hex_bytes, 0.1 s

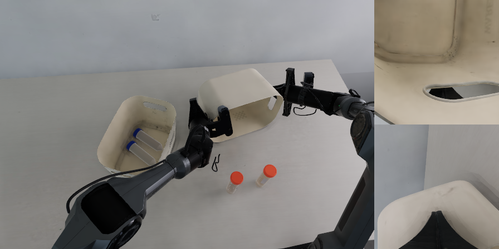R 280 633 530, -71 40 57, 14 88 -45, 0. L 41 641 426, 5 55 84, 24 81 -54, 0. Camera 733, 0 85 52, 100 0 0

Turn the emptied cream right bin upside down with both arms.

81081E7FC7DC804812FFF7F98188077F48087F7FFF
